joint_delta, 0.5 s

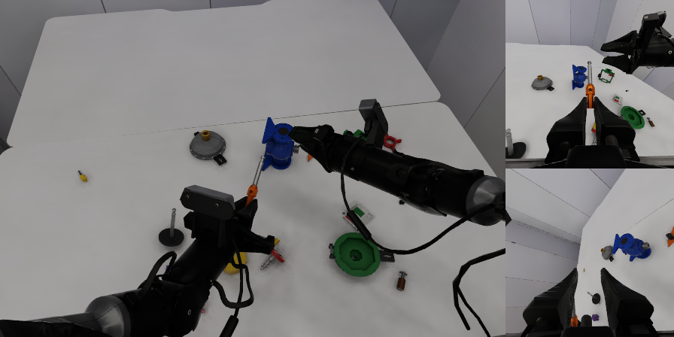R joints 17 97 -50 -45 -32 95, 420 -88 222, 73 62 -28, 11 -51 -85, 36. L joints -53 92 -36 -32 -36 11, 317 20 183, 79 -51 -34, -48 -86 17, 9. Camera 14 44 688, 60 -6 -80, -10 -99 0

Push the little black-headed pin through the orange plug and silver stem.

R464529444596640477501 L500500500500501500491
